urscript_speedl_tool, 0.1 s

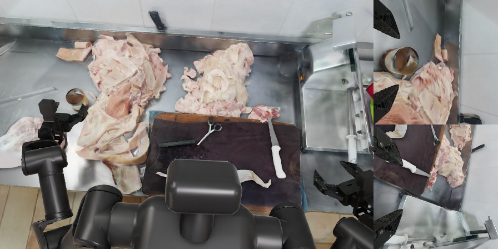R 492 1052 258, -24 57 79, 95 -2 31, 95. L -457 1149 537, 6 52 85, 100 0 -6, 95. Camera 1250, 1 93 36, 100 -1 0

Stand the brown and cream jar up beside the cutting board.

speedl(in_tool([0.000, 0.000, 0.000, 0.00, 0.00, 0.00]), a=5) # right
rq_move(0) # right
speedl(in_tool([-0.001, 0.000, 0.004, 0.00, 0.00, 0.00]), a=5) # left
rq_move(0) # left
